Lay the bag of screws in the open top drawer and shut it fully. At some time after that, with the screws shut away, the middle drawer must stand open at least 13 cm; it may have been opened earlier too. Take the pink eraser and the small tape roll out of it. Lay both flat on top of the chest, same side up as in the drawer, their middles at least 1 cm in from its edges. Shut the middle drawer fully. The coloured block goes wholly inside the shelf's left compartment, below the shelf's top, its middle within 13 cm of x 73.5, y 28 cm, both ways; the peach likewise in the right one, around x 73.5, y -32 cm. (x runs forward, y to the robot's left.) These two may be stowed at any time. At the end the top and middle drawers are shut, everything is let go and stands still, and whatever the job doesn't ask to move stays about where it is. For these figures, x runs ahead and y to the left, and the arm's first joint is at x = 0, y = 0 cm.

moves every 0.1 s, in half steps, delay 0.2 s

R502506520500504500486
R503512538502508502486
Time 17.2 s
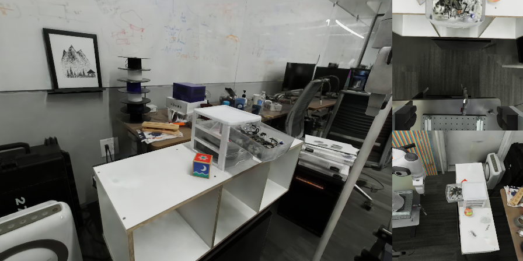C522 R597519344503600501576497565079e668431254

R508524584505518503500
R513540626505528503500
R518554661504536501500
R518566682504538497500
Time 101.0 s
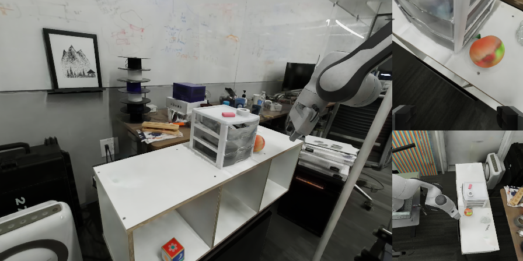C522 R595558414472595511525497597079e655442330

R438530591493456538500
R407544577495456540500
R401556547496464531500
R407564524496474521500
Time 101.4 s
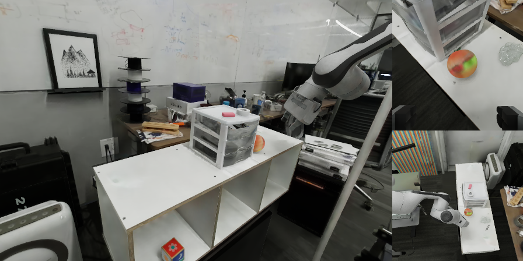C522 R594557431455589504506498600079e666454340

R431552503494482509500
R451534489494486501500
R470518483497488496500
R484508481497490494500
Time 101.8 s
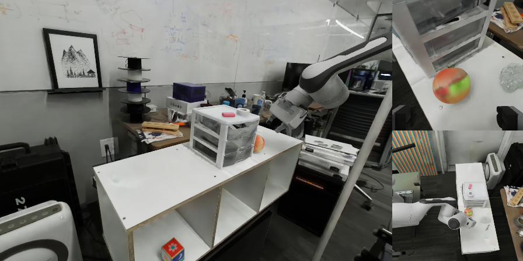C522 R584564436444583500499499600079e668466348

R488508478497490493500
R487510476497490493500
R485510474497490493500
R485512472497490493500
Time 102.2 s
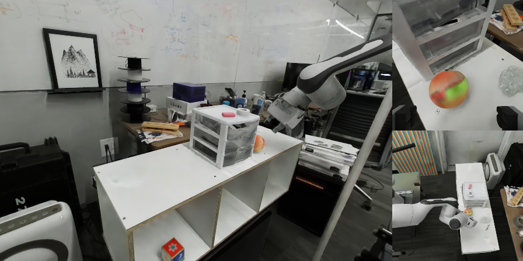C522 R584564437444583500499499600079e668468349

R485512472497490493500
R485512472497490493500
R485512472497490493500
R485512472497490493500
R487510476499492492500
R493508483499494494500
R500506490499496494500
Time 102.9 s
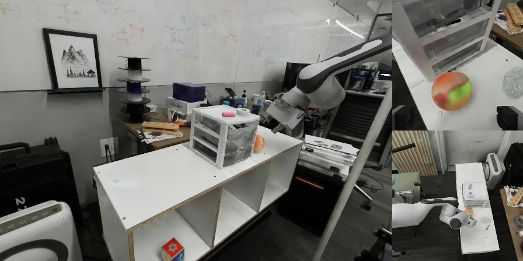C522 R582564435445583498496500600078e667468350

R507504493
R507502495
R507500497
R506500497
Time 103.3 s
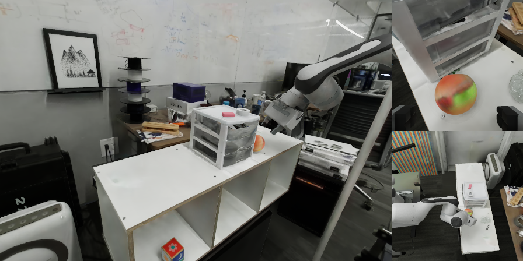C522 R582565434446584496494501600078e666468350

R506500497
R506500497
R506500497
R506500497
R506500497
R504498497
R504498497
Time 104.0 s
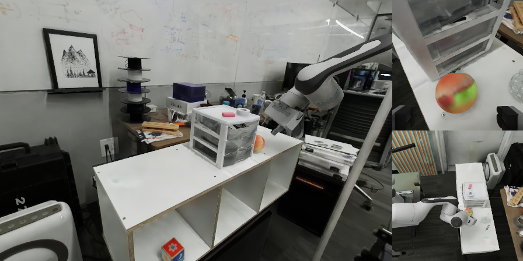C522 R582565434446584496493500600078e666468350

R502496498
R502496498
R502496498
hold
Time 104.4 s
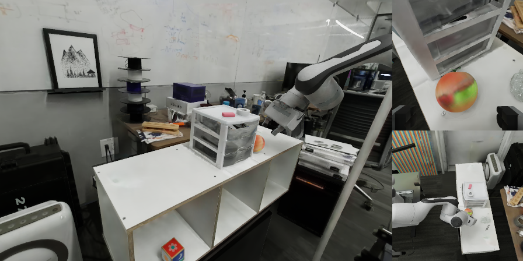C522 R582565434447585496493501600078e666467350

hold
hold
R501502496
hold
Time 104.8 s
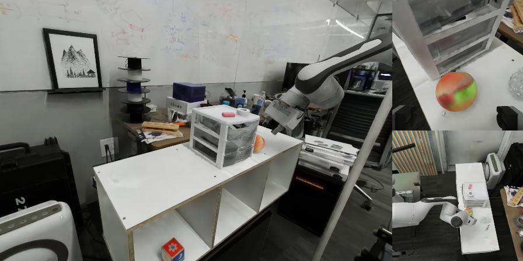C522 R582565434447585496494501600078e666467349

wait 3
R492512501
R486526501
R476542500
R466554502
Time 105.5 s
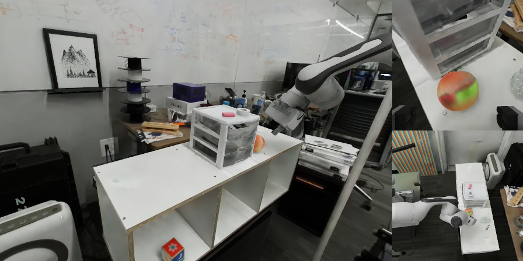C522 R582566433448585496494501600078e665467350

R458560506
R455562508503502506500
R457558512503504507500
R463552517501504508500
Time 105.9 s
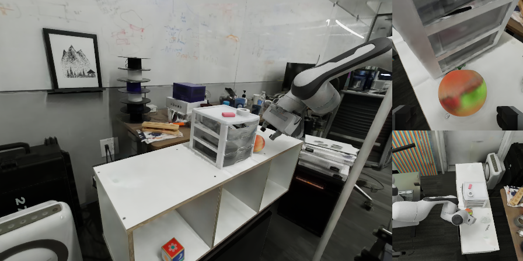C522 R579572431450587495493502600078e663469351

R469544520501504508500
R472538522501502508500
R478530522503502507500
R481526520501502508500
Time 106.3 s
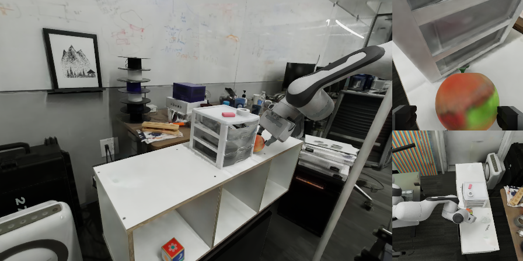C522 R576577431450586495493501600078e660472353

R483522519501502508500
R485520517501502508500
R485518517501502506500
R485518517503502506500
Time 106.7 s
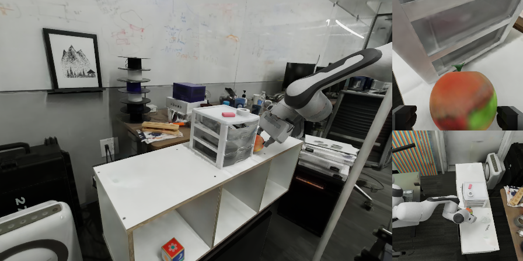C522 R575578431449586495493501600078e660473354

R485516517503502506500
R485516517503502506500
R487516519501504508500
R487516519501504508500
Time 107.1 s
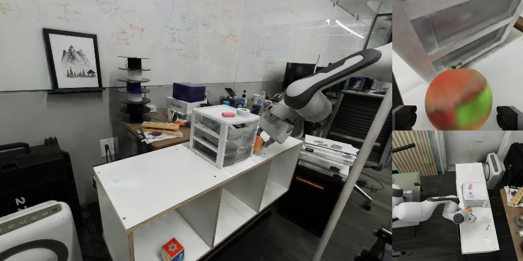C522 R575578431450586495493501600078e660473354

R487516519501504508500
R487516517501504508500
R487516517501502508500
R486514515501502506500
R486512513
R488510512
R488508510
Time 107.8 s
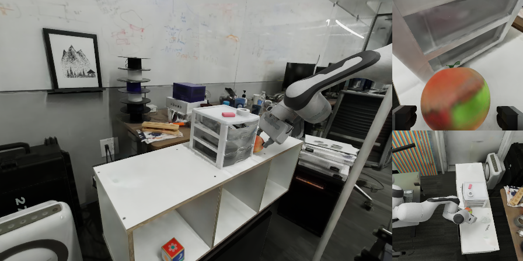C522 R575579432449586496494501600078e660474354

R488510510
R490510510
R490510510
R490510510
R490510510
R490510510
R490510510
R491508508
R495504505
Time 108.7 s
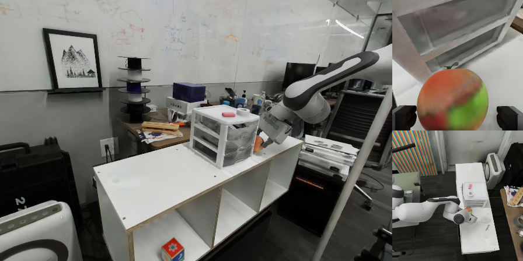C522 R574580433448585496494501600078e660475355

R496500503
R498496502
R498496500
R498496500
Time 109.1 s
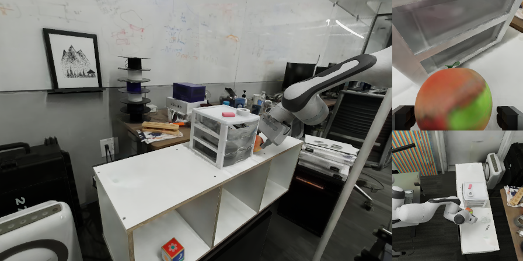C522 R573580434447585497495501600078e659477355

R498496500
R498496500
R498496500
R498496500
R498496500
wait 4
R502500498500500500495
R502500498500500500495
R502500498500500500493
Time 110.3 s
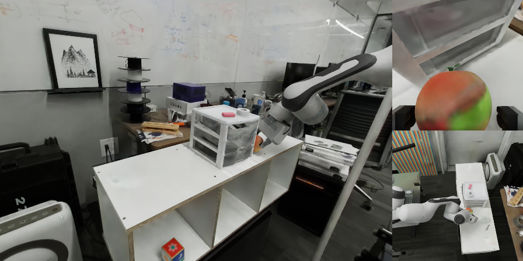C522 R573580434447585497495500600074e659477355

R502500498500500500493
R502500498500500500493
R502500498500500500493
R502500498500500500495
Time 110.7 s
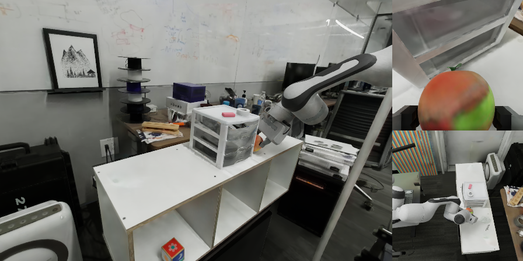C522 R573580434447585497495500600069e659477355

R502500498500500500495
R506486499500500500506
R510472500
R523448502
R537428503
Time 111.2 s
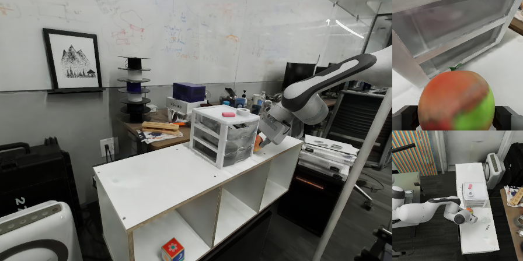C522 R573580434447585497495500600069e660476355

R560414497
R577410488
R574422480495496497500
R564438474495496497500
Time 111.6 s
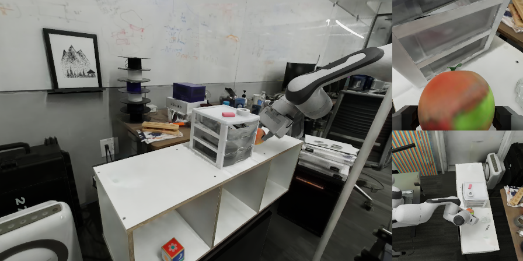C522 R578570437446584499496498600069e664473353

R540460472493498497500
R519478472493498497500
R505488473493498497500
R501490475494498499500
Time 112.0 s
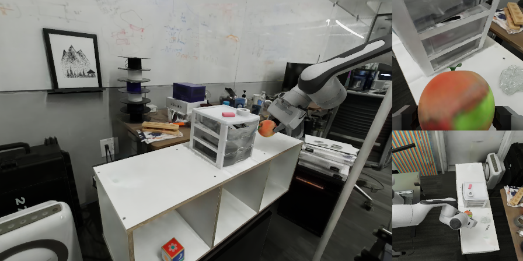C522 R586564437447585500495497600069e669468349

R502490477494498499500
R505488481494500499500
R505488483494500499500
R505488483494500499500
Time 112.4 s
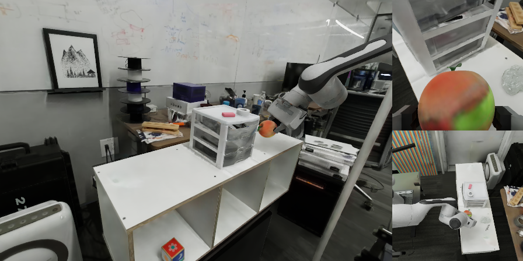C522 R585564436447585499494498600069e669467349

R505488483494500499500
R505488483494500499500
R505488483494500499500
R505488485
R506490489
R507494493
R507500497
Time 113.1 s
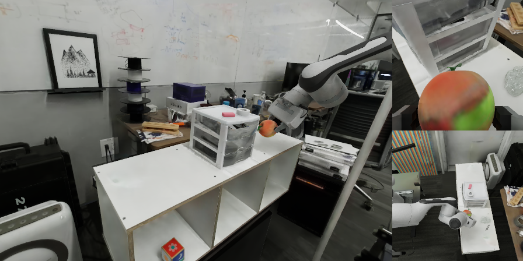C522 R585562434446584497494500600069e668466348

R506506499
R504508501
R502508502
R501506504
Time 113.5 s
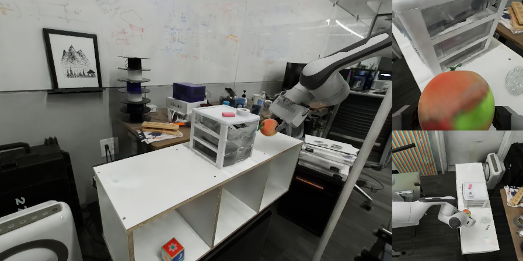C522 R586562434447585497494500600069e668464347

R501506504
R501506504
R501506504
R501506504
R501504504
R499504504
R498504502
R496502503
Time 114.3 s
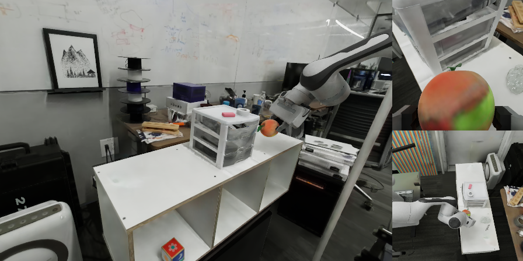C522 R586562434447585497494501600068e668463347

R496502503
R496502503
R508504500501506496500
R520506496500512492500
R545508490501524482500
R562508484501536471500
R575506478501544463500
R579502475502546459500
R576502473504546458500
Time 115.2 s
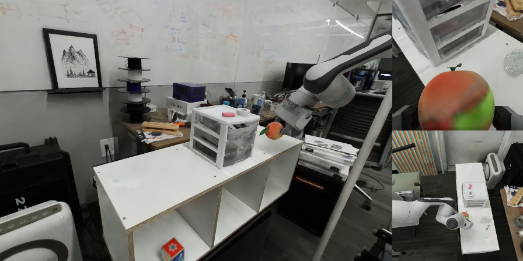C522 R595565432455589501507503600068e666459344

R574504472504546458500
R574516472505546462500
R572528472506548464500
R568550473507550472500
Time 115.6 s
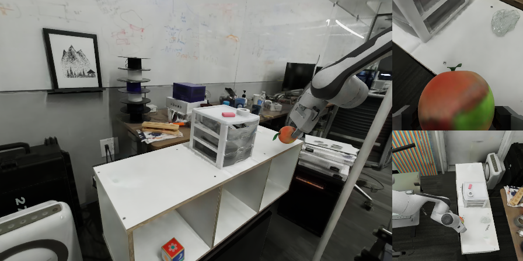C522 R608567429474596508531500595068e658450339

R562570472510552478500
R546600475512552490500
R534626475514550499500
R515652481514546512500
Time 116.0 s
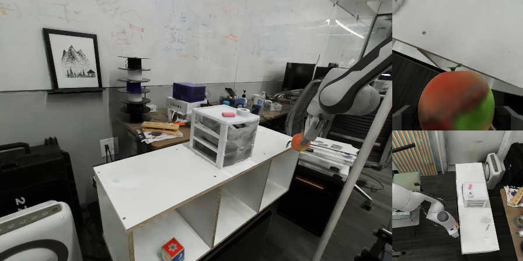C522 R620575425490598516555492583068e652449338

R500676488516544521500
R484690503517538525500
R475694519517536527500
R462682546517532527500
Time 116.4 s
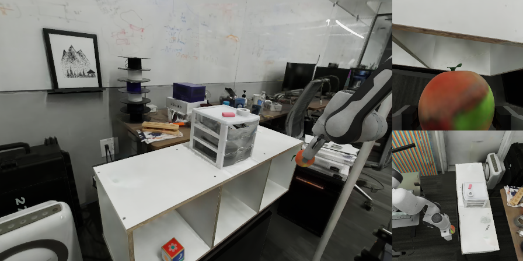C522 R625594421488596526574491567068e648459346

R448670571517528525500
R435654589517522523500
R425642600517518523500
R423630600516514521500
